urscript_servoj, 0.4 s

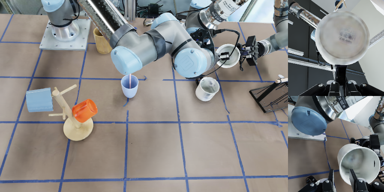R joints 126 -49 59 -87 -37 -148, 378 339 254, -59 56 -58, 24 81 54, 32. L joints -13 -117 -120 -158 47 -19, 350 482 258, 54 -74 41, 74 19 -64, 8. Camera 872 21 804, -50 6 -87, 2 100 6
servoj([2.2036, -0.8613, 1.0233, -1.5157, -0.6432, -2.5792]) # right
rq_move(161) # right
servoj([-0.2324, -2.0380, -2.0927, -2.7525, 0.8229, -0.3331]) # left
rq_move(233) # left

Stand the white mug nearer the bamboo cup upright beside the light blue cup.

servoj([2.2244, -0.8558, 1.0541, -1.5795, -0.6394, -2.5448]) # right
rq_move(163) # right
servoj([-0.2324, -2.0397, -2.0939, -2.7551, 0.8217, -0.3352]) # left
rq_move(255) # left
